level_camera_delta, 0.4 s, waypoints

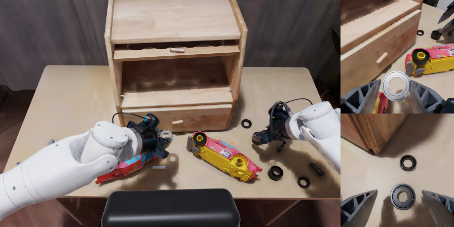R 329 785 482, -31 85 42, 81 1 58, 64. L -13 691 408, 53 67 52, 71 -1 -70, 37. Camera 853, 1 81 58, 100 -1 0

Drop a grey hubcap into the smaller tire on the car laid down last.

R500500500500500500499 L574520493506511496463
